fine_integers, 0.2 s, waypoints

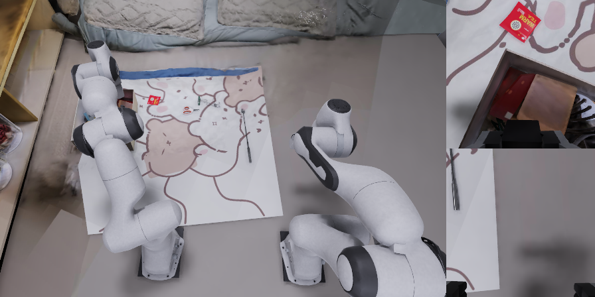R 322 -302 310, -2 -2 -100, 3 -100 2, 78. L 703 605 189, 0 3 -100, -86 -52 -2, 25. Camera -174 48 1219, 47 0 -88, 3 -100 1
32171,-30211,31039,31222,400,-278,7800,70306,60510,18887,-27141,15335,163,2507

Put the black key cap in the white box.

32167,-30213,31035,31222,399,-281,7800,67663,63666,16217,-28713,12794,84,2076
